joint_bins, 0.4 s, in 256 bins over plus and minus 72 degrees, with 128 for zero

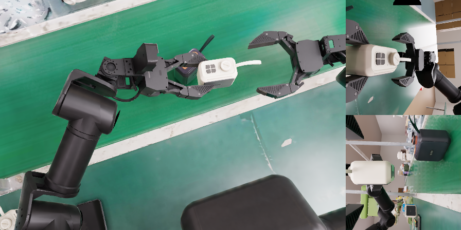R joints -32 -83 67 -99 113 34 -51, 378 -205 199, 18 98 -8, -98 18 -5, 108. L joints -37 25 -40 -103 20 30 -65, 394 -111 192, -15 -92 -37, -98 18 -5, 54. Camera 150 63 973, 22 -8 -97, -32 -95 0

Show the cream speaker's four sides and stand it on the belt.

129 125 129 132 124 132 122 255 136 131 129 133 111 78 135 29
